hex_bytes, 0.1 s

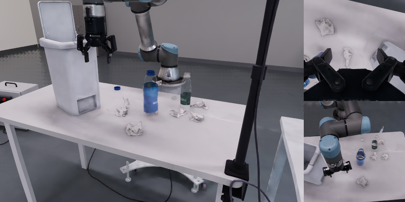R -208 210 858, 0 100 -5, -98 1 21, 88. Camera 484, 0 40 92, 100 0 0

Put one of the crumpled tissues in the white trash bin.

8357619138017F27AE000
